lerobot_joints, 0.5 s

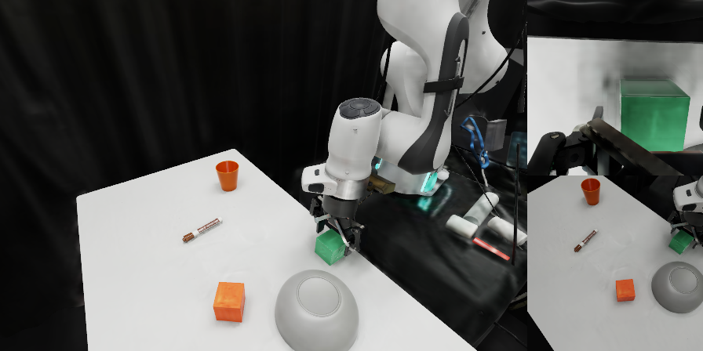R joints 19 11 -7 -165 5 177 3, 328 58 41, 0 1 -100, -6 100 1, 85. Camera 705 357 554, -43 -71 -56, -85 53 -2
{"j1.pos": 19.2, "j2.pos": 11.2, "j3.pos": -7.4, "j4.pos": -165.1, "j5.pos": 4.9, "j6.pos": 177.3, "j7.pos": 3.3, "grip.pos": 100}

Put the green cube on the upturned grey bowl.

{"j1.pos": 19.5, "j2.pos": 13.9, "j3.pos": -7.5, "j4.pos": -163.7, "j5.pos": 5.0, "j6.pos": 178.3, "j7.pos": 3.2, "grip.pos": 16}
